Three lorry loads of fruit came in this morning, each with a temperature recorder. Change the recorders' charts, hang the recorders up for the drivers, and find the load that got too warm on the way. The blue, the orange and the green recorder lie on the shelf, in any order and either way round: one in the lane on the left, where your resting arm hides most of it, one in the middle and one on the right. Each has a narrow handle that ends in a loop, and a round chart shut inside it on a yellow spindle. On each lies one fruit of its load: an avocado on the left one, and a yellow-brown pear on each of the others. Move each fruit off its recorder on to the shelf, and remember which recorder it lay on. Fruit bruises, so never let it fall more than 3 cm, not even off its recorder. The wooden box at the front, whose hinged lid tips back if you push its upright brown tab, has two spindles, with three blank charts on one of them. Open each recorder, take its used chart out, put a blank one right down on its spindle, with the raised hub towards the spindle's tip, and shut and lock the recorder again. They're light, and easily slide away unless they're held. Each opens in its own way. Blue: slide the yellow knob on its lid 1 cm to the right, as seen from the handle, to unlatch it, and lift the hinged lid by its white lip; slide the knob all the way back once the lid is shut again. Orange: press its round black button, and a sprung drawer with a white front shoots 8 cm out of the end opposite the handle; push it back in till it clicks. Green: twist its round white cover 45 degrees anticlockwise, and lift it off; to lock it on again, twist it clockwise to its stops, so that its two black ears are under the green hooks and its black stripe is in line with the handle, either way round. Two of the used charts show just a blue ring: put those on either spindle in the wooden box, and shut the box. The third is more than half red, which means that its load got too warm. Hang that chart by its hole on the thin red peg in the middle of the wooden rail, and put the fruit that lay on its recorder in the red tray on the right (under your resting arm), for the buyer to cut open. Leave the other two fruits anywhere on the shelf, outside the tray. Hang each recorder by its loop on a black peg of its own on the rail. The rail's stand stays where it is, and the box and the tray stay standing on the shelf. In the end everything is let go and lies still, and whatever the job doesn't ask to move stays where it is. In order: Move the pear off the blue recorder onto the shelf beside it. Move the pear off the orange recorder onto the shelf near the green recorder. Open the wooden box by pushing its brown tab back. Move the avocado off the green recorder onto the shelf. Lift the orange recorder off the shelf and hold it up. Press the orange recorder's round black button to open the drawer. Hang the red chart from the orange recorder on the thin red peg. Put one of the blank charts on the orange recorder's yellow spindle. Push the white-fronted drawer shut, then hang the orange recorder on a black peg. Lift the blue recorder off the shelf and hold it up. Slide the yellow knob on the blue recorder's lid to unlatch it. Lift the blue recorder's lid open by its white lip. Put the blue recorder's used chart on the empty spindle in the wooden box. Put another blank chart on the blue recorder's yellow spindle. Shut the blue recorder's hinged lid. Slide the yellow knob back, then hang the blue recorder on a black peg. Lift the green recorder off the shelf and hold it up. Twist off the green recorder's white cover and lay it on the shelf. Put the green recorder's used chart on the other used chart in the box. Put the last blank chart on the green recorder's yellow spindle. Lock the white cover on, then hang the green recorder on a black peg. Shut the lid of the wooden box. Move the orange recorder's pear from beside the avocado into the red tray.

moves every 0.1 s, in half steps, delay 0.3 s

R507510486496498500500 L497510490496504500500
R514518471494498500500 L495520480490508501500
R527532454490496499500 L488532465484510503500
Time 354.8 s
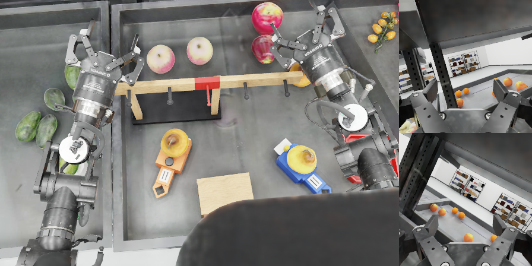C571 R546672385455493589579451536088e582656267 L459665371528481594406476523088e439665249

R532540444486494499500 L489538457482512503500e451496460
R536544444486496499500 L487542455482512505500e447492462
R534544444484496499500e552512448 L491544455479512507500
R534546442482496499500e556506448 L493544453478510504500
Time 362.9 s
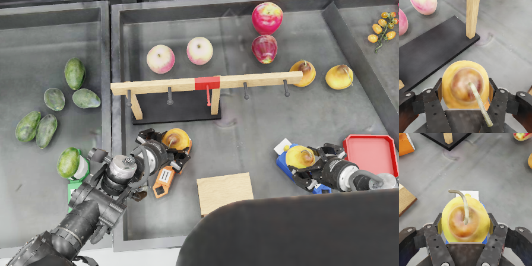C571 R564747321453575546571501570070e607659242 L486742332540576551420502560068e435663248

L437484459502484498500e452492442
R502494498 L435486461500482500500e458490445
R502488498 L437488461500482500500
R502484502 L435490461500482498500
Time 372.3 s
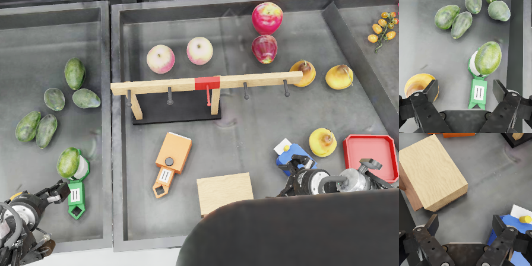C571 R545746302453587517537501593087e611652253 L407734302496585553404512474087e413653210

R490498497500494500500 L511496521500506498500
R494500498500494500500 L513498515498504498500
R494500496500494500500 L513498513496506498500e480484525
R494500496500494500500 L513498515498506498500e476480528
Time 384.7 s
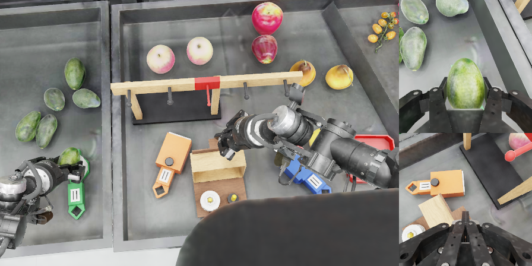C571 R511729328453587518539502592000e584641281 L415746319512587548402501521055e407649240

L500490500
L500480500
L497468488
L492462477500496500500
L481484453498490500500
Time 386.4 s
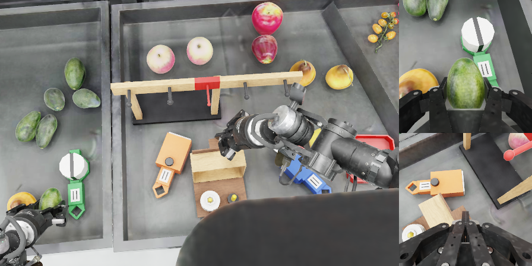C571 R511729328453587518539502592000e584641281 L405748289502587549400501503055e401642218

L492526471498496500500
L496522476498496498500
L499516486
L501516492
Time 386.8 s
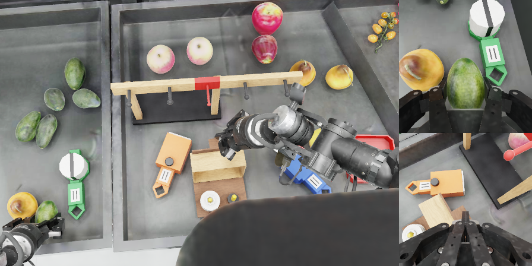C571 R511729328453587518539502592000e584641281 L402752283501587549400501500055e403644216

L502516496
L502514500
L502514502
L502510502
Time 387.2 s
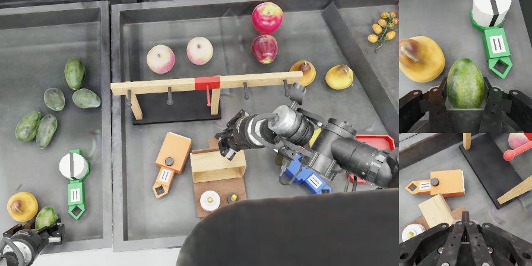C571 R511729328453587518539502592000e584641281 L402755281501587549400502499055e404645216

L504508502
L504510500
L504508500
L502502502
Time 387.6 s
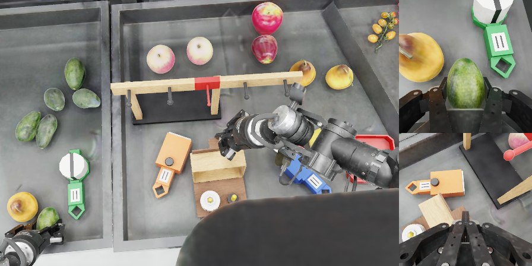C571 R511729328453587518539502592000e584641281 L402757281501587549400502499055e405647217

L502500502
hold
hold
L502500500500500500522
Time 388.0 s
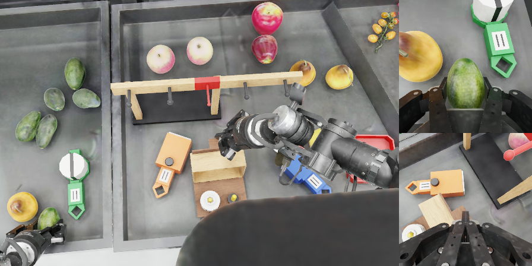C571 R511729328453587518539502592000e584641281 L402758281501587549400502499055e406648217

L502500500500500500522
L502500500500500500515
hold
hold
hold
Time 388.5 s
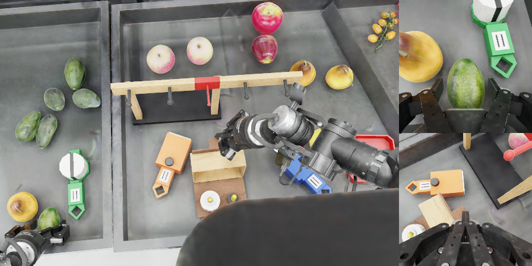C571 R511729328453587518539502592000e584641281 L402758281501587549400502499075e406648217

hold
L500494496
L501486492
L496466478
L494448468
L516444471498502500500
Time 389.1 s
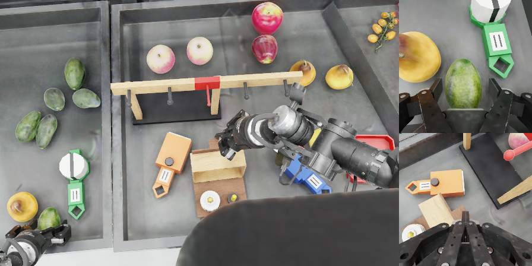C571 R511729328453587518539502592000e584641281 L403757281501587549400502499075e405646215

L539446485498506500500
L558460504500508498500
L561476518500508498500
L566482525500508498500
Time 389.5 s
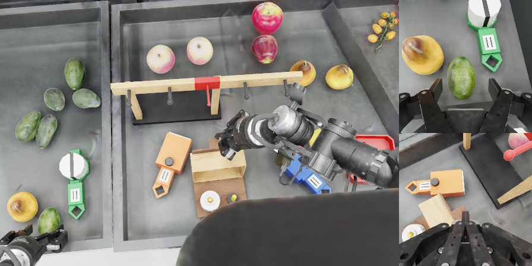C571 R511729328453587518539502592000e584641281 L407746277502587549400502500075e401639211

L549488522
L549488522502504500500
L558488524502504502500
L574486531502506498500
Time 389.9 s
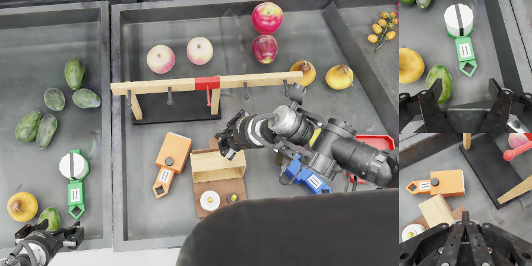C571 R511729328453587518539502592000e584641281 L418742280505587548400503505076e401638211

L550490524
L548490524502504500500
L558490524
L574488531502506498500
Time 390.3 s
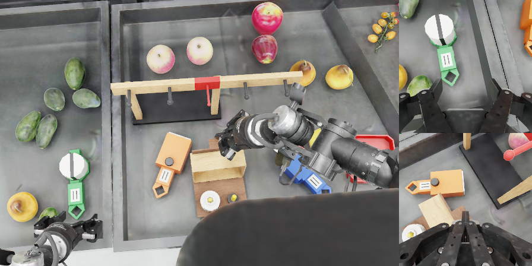C571 R511729328453587518539502592000e584641281 L429740285506587549400502508076e403642212

L550492524
L550494526502504498500e528532504
L560496526502504500500e536540507
L576494534504504496500
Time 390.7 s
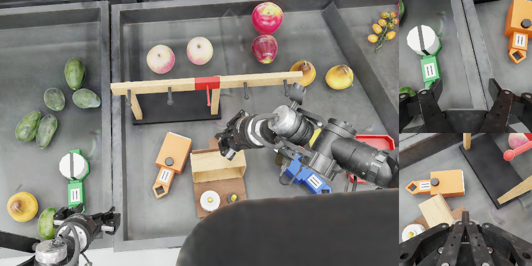C571 R511729328453587518539502592000e584641281 L440738289507587549401502511076e407648215

L553496522504504496500
L548504524504506498500
L554512526504508498500
L570512531506508496500
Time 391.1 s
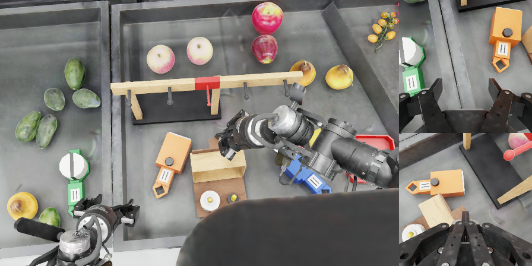C571 R511729328453587518539502592000e584641281 L452737294509586550401502514076e413654217

L547508521504504498500e533524510
L541516519506508498500e529520510
L539524519506510498500
L541526517504510498500
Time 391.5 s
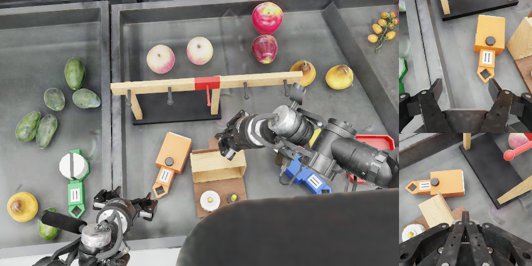C571 R511729328453587518539502592000e584641281 L463740299512584552402502519076e418659221

L533518518506508498500
L525516514504508498500
L516512507
L511510509502504500500
